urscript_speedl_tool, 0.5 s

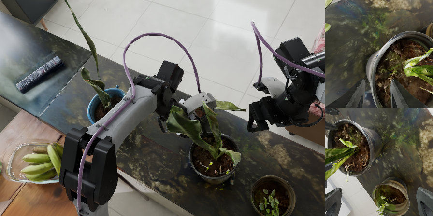R 129 732 356, -42 91 -2, 87 41 28, 80. L -33 814 394, 57 81 -14, 34 -39 -86, 27. Camera 947, -15 85 50, 98 17 0

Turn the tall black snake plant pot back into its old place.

speedl(in_tool([0.000, 0.000, 0.000, 0.00, 0.00, 0.00]), a=5) # right
rq_move(27) # right
speedl(in_tool([-0.009, -0.003, 0.029, 0.00, 0.00, 0.00]), a=5) # left
rq_move(175) # left
